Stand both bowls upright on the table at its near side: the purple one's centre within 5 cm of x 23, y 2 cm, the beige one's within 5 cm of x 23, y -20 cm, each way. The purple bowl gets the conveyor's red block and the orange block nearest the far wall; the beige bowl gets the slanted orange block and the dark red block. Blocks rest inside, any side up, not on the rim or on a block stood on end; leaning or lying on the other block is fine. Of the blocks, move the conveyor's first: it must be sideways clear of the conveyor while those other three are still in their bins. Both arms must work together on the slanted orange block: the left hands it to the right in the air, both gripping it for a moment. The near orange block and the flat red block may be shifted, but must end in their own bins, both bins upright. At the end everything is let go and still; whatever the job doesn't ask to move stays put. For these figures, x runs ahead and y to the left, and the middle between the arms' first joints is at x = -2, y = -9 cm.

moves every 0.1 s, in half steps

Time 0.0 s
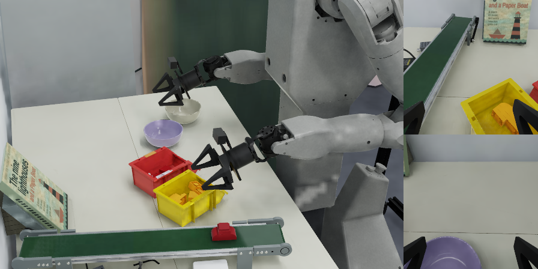C531 R462727685411536473471501596089e616717725 L498725567410535472470499595089e648717619

R498504501504492495460 L510498488502502492470
R493502504505482489460 L522498475502504486469
R488502507508474486467 L533492458502508480482
R480498511513472485488 L540492449503510476500
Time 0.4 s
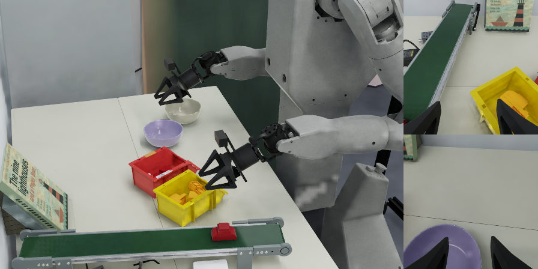C531 R463731685419547464459500591042e611717734 L503726562414546477474500597056e650716613

R479498506513470485500 L542492450504510474500
R481498509513470485500 L539490453503508476500
R481502509513470485500 L535490460502508478500
R481502509511470483500 L530492461502508480500e514484417
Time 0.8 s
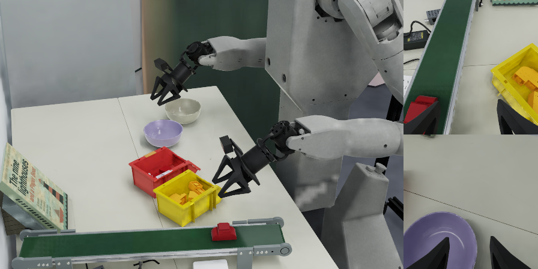C531 R461733686436560452440501580041e596716750 L511725554423562484480501598057e652715599

R480502511511470483500 L527492464501508482500e517480415
R480500511513470485500e400466598 L527492464501508482500
R480500511513470485500e396456598 L529494465501506482500
R483504508514466481500e388448596 L535498467504510478500e554392303
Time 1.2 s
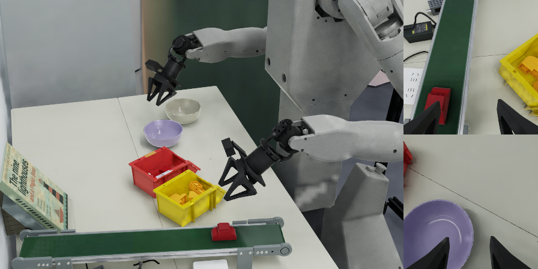C531 R459734687454570446426504568041e580711766 L514724549428568487483500599057e657709582

R479504515514464479500e378438593 L543498454502512471500e549368285
R474502517516462480500e369430589 L549496448503512468500e542344273
R474504517517462478500e365422581 L552498436503512463500e532320265
R475506515517462478500e362416572 L555500433504514459500e520300264
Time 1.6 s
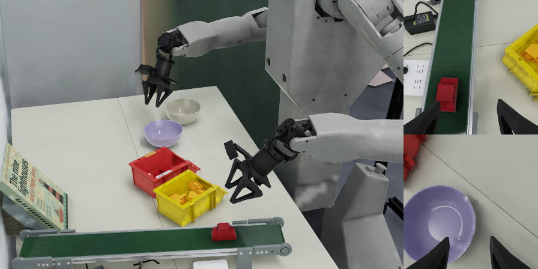C531 R458737688475579443415510551041e562702779 L519723545433574491487500599057e662697562

R471508514516466480500e373422554 L548512435504514459500e505306280
R469508514513470483500e384430539 L540520437504514459500e489314297
R471500512509482492500e422450525 L529516446504512466500e482330322
R476500503505490497500e451472511 L517518455502510473500e473348344
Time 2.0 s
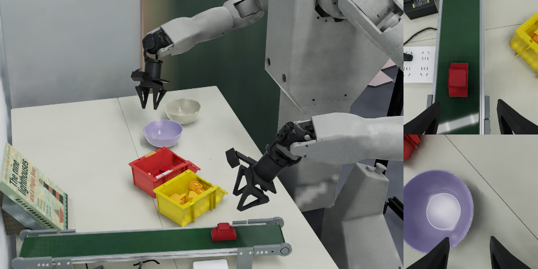C531 R455740689491584447409515539041e546692785 L523725540442581495491499600057e663682545

R483504495 L506518464500506479500e468366368
R491506487500496500500 L500520473500504485500e466386390
R500512485 L496518480499504489500e465406413
R497504491 L496514486498502493500e473428436
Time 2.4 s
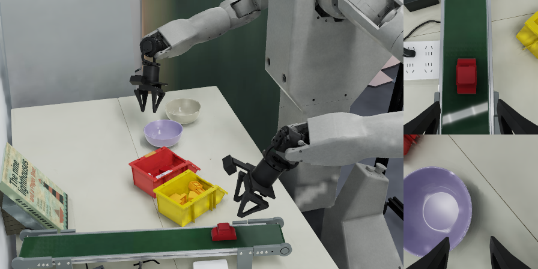C531 R456743688494585448408516537041e543692785 L523727537447585497493500600057e659668531

R493500489e487492502 L496512493e479452458
R493500489e484490504 L497512497
R492502493 L497512497
R493502494 L495510494
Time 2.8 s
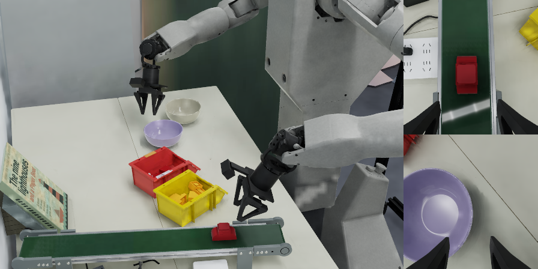C531 R455745687494585448408516537041e541691785 L523731537449586497494500600057e657662526

R493498494 L493500494e491484487
R495494494 L493496494e493484488
R495494496 L497498495
R495494496 L501500496
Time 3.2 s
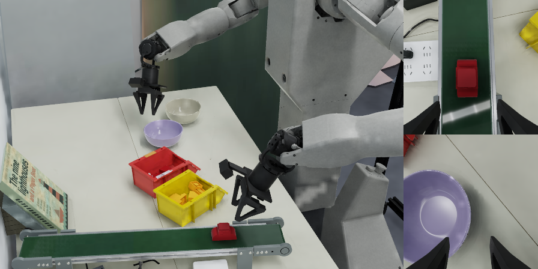C531 R454745687494585448408516537041e541691784 L522730537448586497495500600057e655660524

R497496495 L501500496
L499498496
L499498496
L499498496
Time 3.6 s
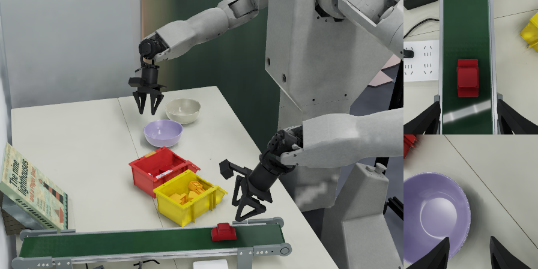C531 R454744686494585447408516537041e541691784 L522730536448585497494500600057e655661524

hold
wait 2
R500518487 L488520499
R497534474 L478538498500498500500
R501530475 L480528496
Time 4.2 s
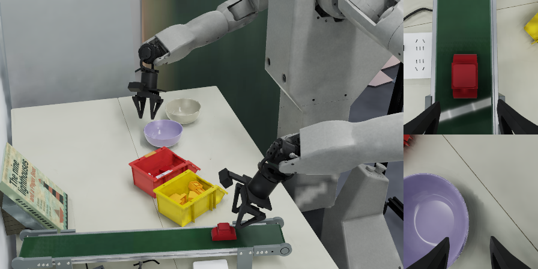C531 R454749683494585448408516537041e540693782 L522737537450586497493499600057e653661523

R501524477 L470506489e463478470
R497524482e488504490 L471512491e460474467
R492522485e484500491 L482522499501500498500
R497510491 L484506491
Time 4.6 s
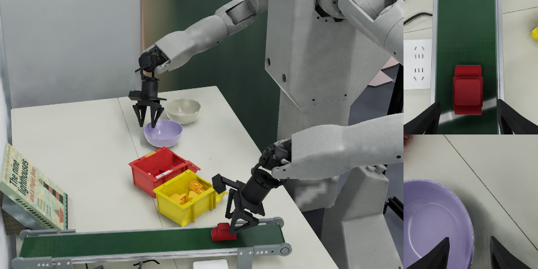C531 R454753680494585448408516536041e539695779 L518740536449586496492500600057e647659518

R498508493 L485504495e479488486
R496510493 L488508499e478484483
R497512489 L492514498
R500512492e490496499 L485502494
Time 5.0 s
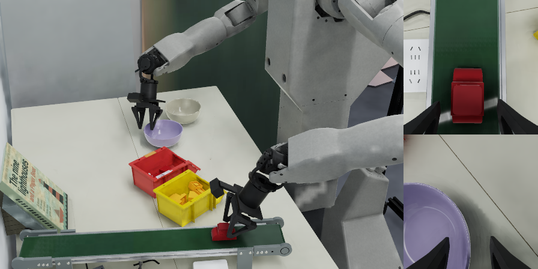C531 R453755678493585447408515537041e538696778 L516742535449586496492499600057e644658517

R500512492e489494501 L485502495
R497510495 L489510501e487502494
R492508498 L492512500e487500494
R497504497500500500460 L490500497498502501460
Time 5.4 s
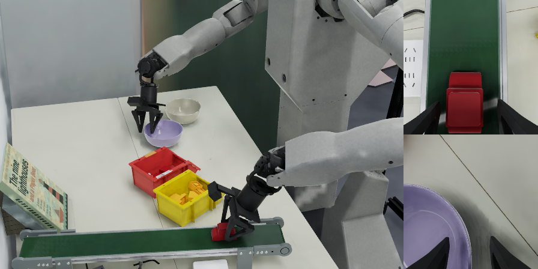C531 R453757677493585447408516537033e537696777 L515745536449586497492499600050e642659517

R501502498498500499460 L491492495498500501460
R500500500500500500474 L495494496499500502460
R502502501501500498493 L498498499500500500471
R502502501501500498494 L500500500500500500471
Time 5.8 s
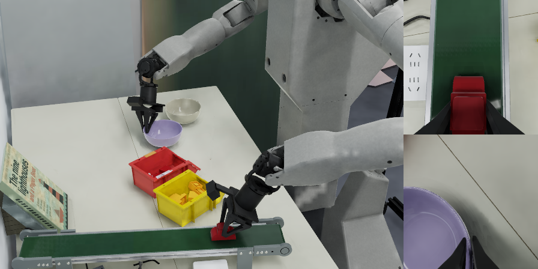C531 R453757677493585447408516536006e537696777 L514744535448586496491500600030e642659517

R500500500500500500494 L498498499500502500471
hold
hold
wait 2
R510472495 L502482501
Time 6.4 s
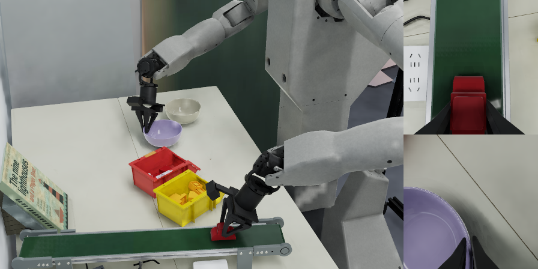C531 R453757677493585447408516537006e537696777 L514744535449586496492500600030e642658516

R516442488 L506462502
R540446472 L510452507
R553468468 L518460518
R570486462e518500510 L523468521501504498490
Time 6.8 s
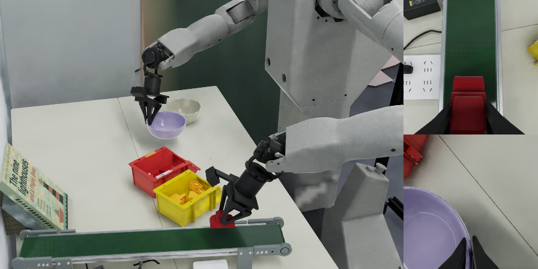C531 R459747672491585447408514537006e539695779 L514733535447585495492501600030e643652514

R581500457497496495494e517502507 L528480533501506498490
R572498461 L532492547502508499490
R560496468 L534496556502510499490
R541500475 L523500534502506499490
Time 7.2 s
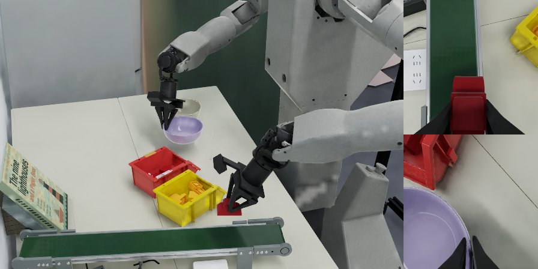C531 R472747664493584447408515536006e542696779 L519730543447585499497500600030e647651516

R548498471e486486511 L517502534502508501490e522520519
R553500468501498498494e477478514 L517502541499510502490e523524519
R561494464 L521502550501510502490
R522484475 L517502541504506501490
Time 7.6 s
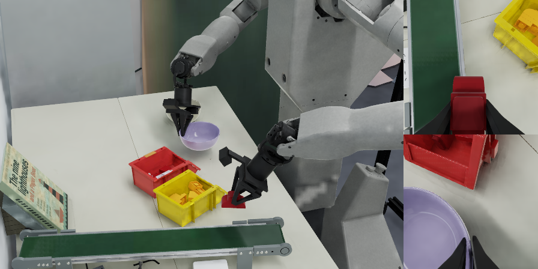C531 R484749658496585448408517535006e541694781 L522730550446584502503500600030e651654519

R526488470 L517506534502506501490
R543494461e478494496 L519504543502510501490
R558494451498496499494 L523504550499512502490e520514516
R532488468 L518504539502508501490e520520518
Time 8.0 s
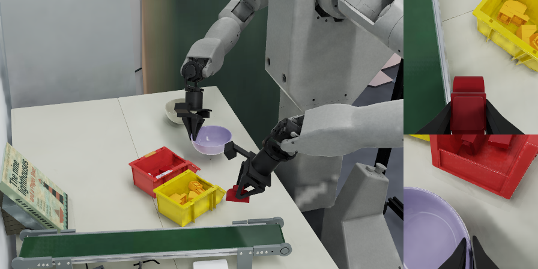C531 R494749651497585447407518534006e538695779 L525730557446584505510501599030e653654520

R520490466e479500487 L516504536504504501490
R536494454e470500483 L517504541502508501490
R550490444 L521504550499512502490
R526486460 L516502536500508500490e512506510
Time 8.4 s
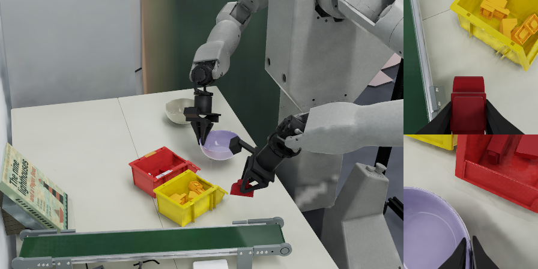C531 R501748643496585447407516534006e535696776 L528731564446583509515500599030e655655521

R527490458498498501494e478508477 L515502534502506501490e513510512
R541498454e471506473 L516502538501508502490
R542490442 L521502548501510502490
R520482454 L515502534502508501490
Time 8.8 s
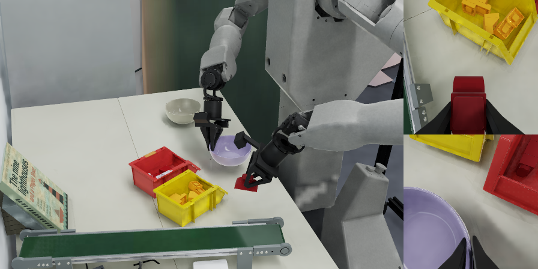C531 R508748635495585447407516533006e533699770 L531732571445583512520499598030e656656522

R528490454e476510468 L512502529500506500490
R538498451500498500494e473510463 L510500530499506502490e507506506
R539492439 L513500535501508502490e507506506
R518486453 L506496523
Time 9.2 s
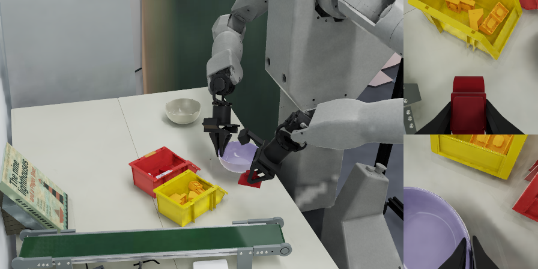C531 R515748626495585447407515533006e530703763 L534732576445583514525500597030e657656523

R528502462e477504472 L509500519500504500490
R527516471e469496476 L508502521499504502490
R518512468500498500494 L509500526
R498498472 L504496514501502502490
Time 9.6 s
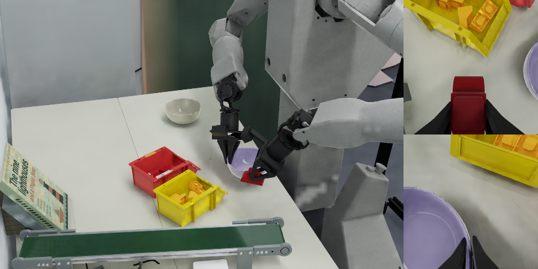C531 R521751620497585448407516532006e527704758 L536733580446582516527499596030e657656523

R503508484 L503496511499504502490
R504518493e459478496 L505500512
R503522497e449470497 L506500514
R490514497e449470497 L504498514502502501490
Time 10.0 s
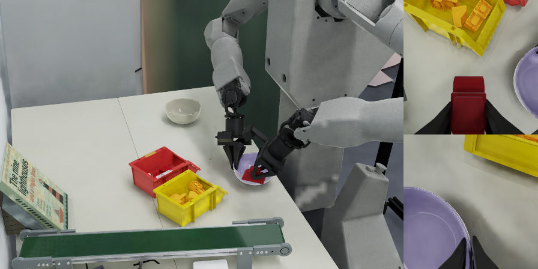C531 R525755619499585447407518531006e523703756 L537733582446582517529499596030e657656523

R472502496498502506494 L500496508e492492491
R482504497 L502498509499502502490e490490491
R498512499e474482496 L503498509
R504514499e468480495 L503498511500504500490
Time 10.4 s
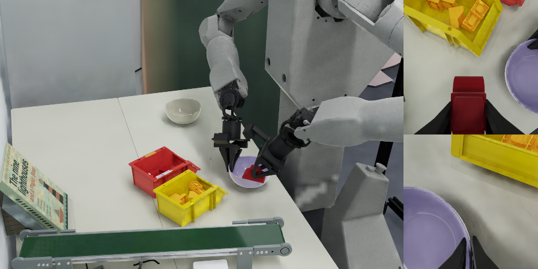C531 R524757618498585447407517531006e518700755 L537733584446582517530500595030e656655521

R494506500 L502498509
R478498498499502504530 L499498504
R492500500499500502530 L499498504
R498500499500500500522 L501498504
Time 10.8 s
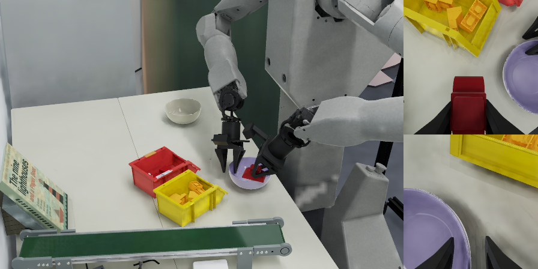C531 R522757618497585447406516531033e516698754 L537733584446582518530500595030e655655521

hold
hold
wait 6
R501474517 L500500506
R500448534 L500502515
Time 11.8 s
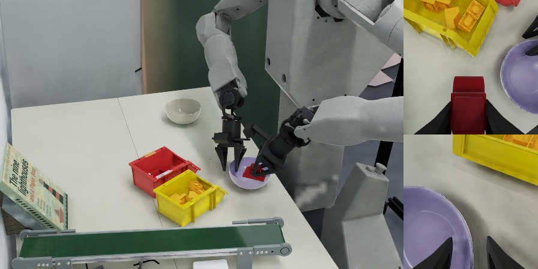C531 R523754619498584446406517531034e515697756 L538733586446582518531499595030e655655521

R499458531 L497500512
R489466538501502502507e475456534 L493498508500498500490e481504492
R487464550502502501507e470444545 L495500511e478506489
R478448560 L497500518499498498490
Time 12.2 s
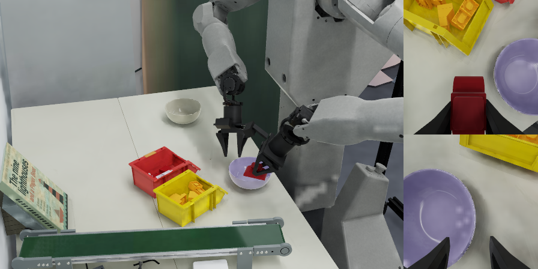C531 R523746628499585447407518531040e512690763 L538734588447583517530499595030e653657521

R470466539 L493496508
R477490543 L492496512e483510495
R478498554e493446550 L498502520501498498490e481512494
R465498575e497432566 L496500522
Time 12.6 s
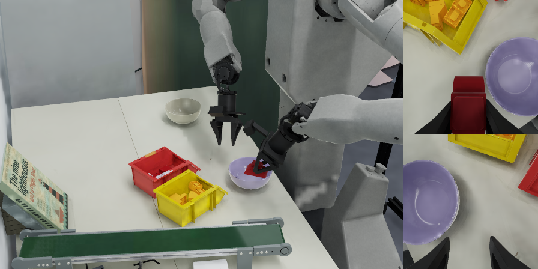C531 R519743637499585447407519531040e511681772 L538735592448584517529499596030e651660521

R459494553501504504500 L483492508
R457490546500504506500 L492498514500498500490
R473494555 L498502522499498496490e489528509
R468498572 L498502529e486532511
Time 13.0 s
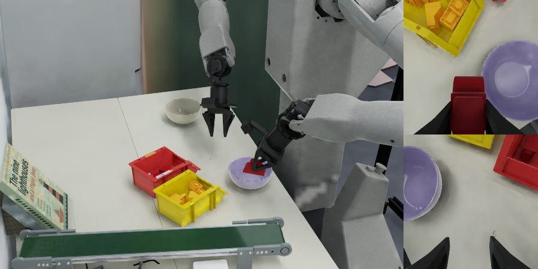C531 R513741647498584446407518531040e513672782 L538736596450585516528499596030e650665523

R467500555 L489494516
R468498551 L488496511498496501490
R473496555500502500500 L496502520
R462496572 L497502532503496497490e481528507
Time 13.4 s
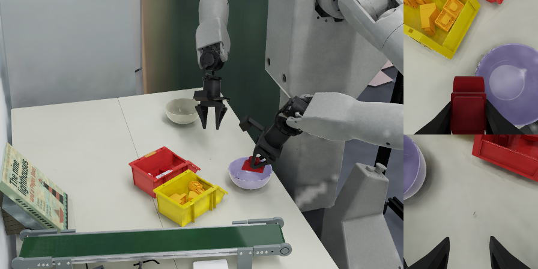C531 R507741658497584446407517532040e516664790 L538736599450586514527500596030e649671526

R470500554 L494498519e472506490
R471498550 L488496511
R471496554 L485496508496498501490
R462496572 L495502524
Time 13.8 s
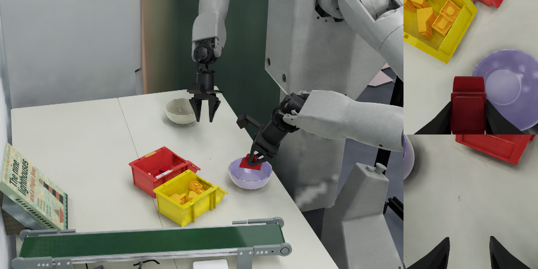C531 R502740668497584446407517532040e521656797 L536735602450586512526502597030e646674526

R469500555 L500502527e483516501
R472500552501504502500 L498504520e476510495
R473496555 L490500512498498499490
R464496573 L486502512
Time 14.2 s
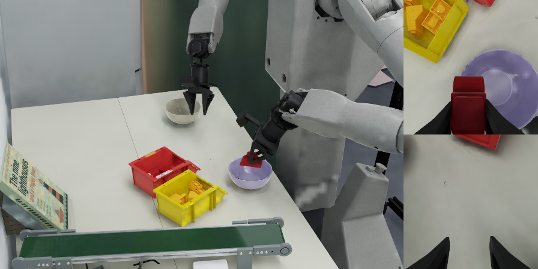C531 R497739678497584446407517532040e526648802 L536736606451587511525502597030e644678528

R466500557 L497506524e483522508
R470498552 L500510521501498496490e481512501
R471496554 L494512507
R462496570499504502500 L484512506
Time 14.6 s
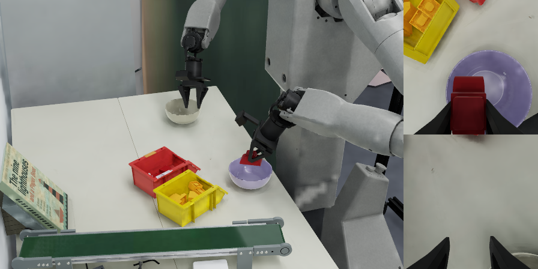C531 R492739689497584446407518533040e530642807 L536738610453587511524501597030e641682530

R468500557503506503500 L496512513
R474498553 L502520513
R474496553 L500526508e487508500
R474498545 L499524504e483504495
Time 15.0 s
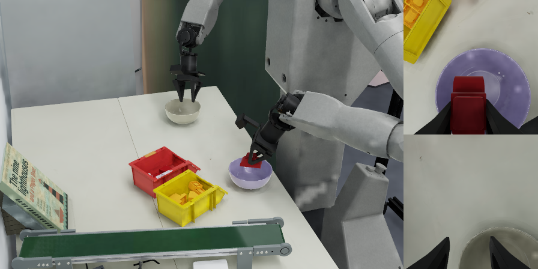C531 R487738699496584447408517534040e535637810 L537743613454588512524500597030e641685532

R469500547 L494518500
R477496543 L490520497
R477494543 L498528501
R473498550 L501530502
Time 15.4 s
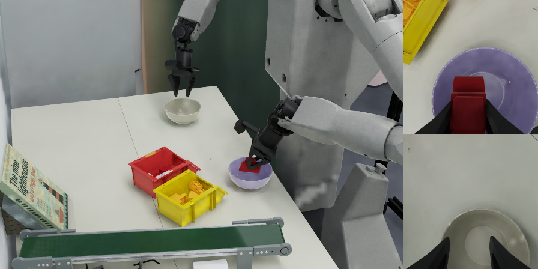C531 R483738707496585447408517535040e538633811 L536747612453588511524501597030e639685532

R474498545 L499524502
R477498541 L499520504e488502497
R477496543 L498520501e487502496
R476496547500502500500 L495516496
